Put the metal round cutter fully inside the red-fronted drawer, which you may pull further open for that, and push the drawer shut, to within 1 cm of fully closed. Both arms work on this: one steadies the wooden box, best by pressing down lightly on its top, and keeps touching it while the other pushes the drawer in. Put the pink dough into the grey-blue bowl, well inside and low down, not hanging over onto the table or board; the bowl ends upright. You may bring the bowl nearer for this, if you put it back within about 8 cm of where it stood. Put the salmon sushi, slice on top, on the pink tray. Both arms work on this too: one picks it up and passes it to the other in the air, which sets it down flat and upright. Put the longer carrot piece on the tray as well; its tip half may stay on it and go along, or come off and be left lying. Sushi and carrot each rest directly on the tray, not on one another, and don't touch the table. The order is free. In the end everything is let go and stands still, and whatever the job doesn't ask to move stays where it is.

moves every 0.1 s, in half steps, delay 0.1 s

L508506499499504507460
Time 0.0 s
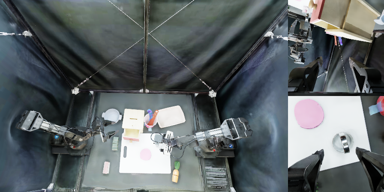C563 R538783299461592509522500597063 L462759324591519536461524589063

L517510495499508514460
L530514498499512524460
L543512494499520530470
L549516493502526540483
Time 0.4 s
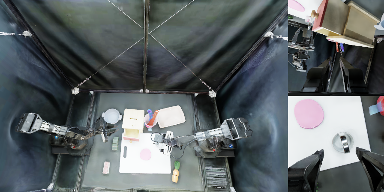C563 R538783299461592509522500597063 L465763322591531529464521591009

L551516494502528545500
R503504505500490500500 L550516491503532551500
R510510510498478499500 L549514493506536553500
R508512516498468499500 L549512493508540557500
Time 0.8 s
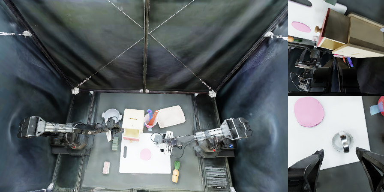C563 R538784299461592508517499599063 L472769320581558513477511597000

R507514521497464500500 L549512496510542561500
R487506513496476502475 L549520496511542563500
R469500506496492502475 L550528499511540563500
R467498497499498502485 L545544498507528549500
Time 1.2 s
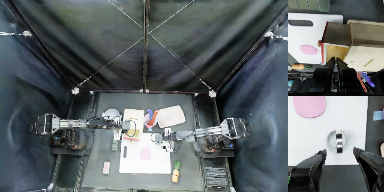C563 R539787303462593500498499600046 L480775318552585498502502600000

R467492497 L539554495503518535500
R475490496499500504469 L529538477500508516500
R482490496499500504469 L521514461
R487490497499500504482 L514492447
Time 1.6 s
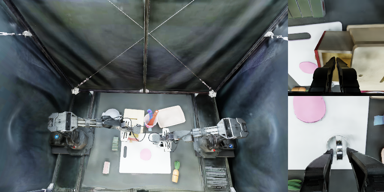C563 R536788303463593499497500600018 L483787316530595495512501599000

R487490497 L509486446501500493500
R487490497 L505484458
R487490497 L502484468
R487468497 L501460493
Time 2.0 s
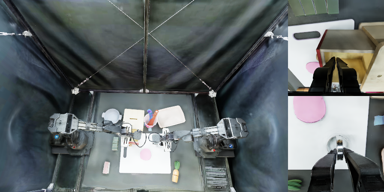C563 R536788303463593499497500600012 L484788308530595495513501599000

R487446497 L501436508499498494500
R472408500 L499404540500492490500
R456380504 L502378568501484486500
R426378513 L499388607503462477500
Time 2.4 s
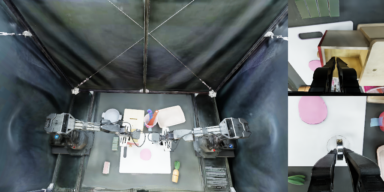C563 R534779303463593499497500600012 L482781310530595496512501599000

R401384521 L498408628507446472500
R382404526 L501434641506436469500
R372420529 L502454645508434471500
R364440530 L503472635507440472500
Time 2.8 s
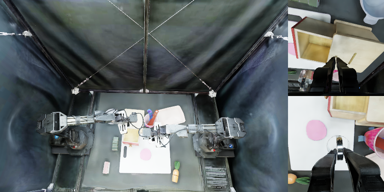C563 R518763307463593499497500600012 L481769332540591510480498598000

R360452529 L503478625507446475500
R371468528 L504486595505460481500
R382474526 L504486569504472485500
R413478520 L505484545503482490500
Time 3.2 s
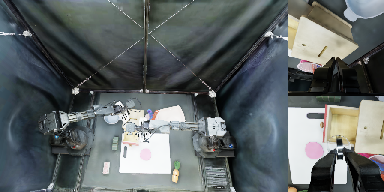C563 R496759312464593499497500600012 L481769352544586525451499587000

R436476513499500507490 L507482533505486491500
R457472506499500507490 L509476520505492491500
R468472505499500507504 L510474513503496492500
R479472501499500507500 L510474510502498491500
